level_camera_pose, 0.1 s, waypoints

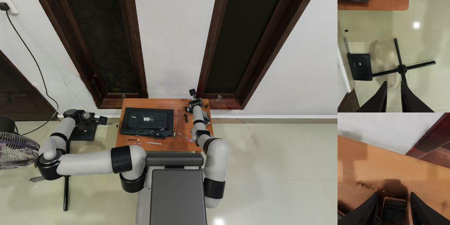R 201 1175 839, -2 82 57, 96 -15 25, 40. L -440 968 516, 0 100 1, 0 1 -100, 17. Camera 1191, 0 84 54, 100 -1 0
R550794460498582557596485525040 L390742379500600501500501400017

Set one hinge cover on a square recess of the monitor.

R550794459497582557596487525035 L390742379500600500499500400018
